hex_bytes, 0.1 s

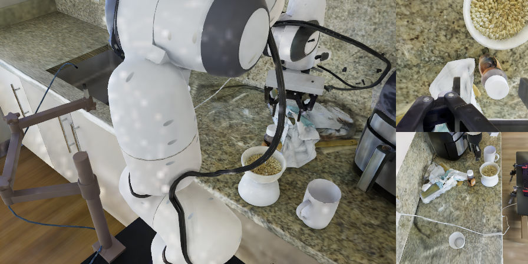R 254 575 782, 1 100 1, -94 1 33, 66. Camera 816, 0 63 78, 100 0 0

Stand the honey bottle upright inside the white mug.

7BF82B8227F380780B454
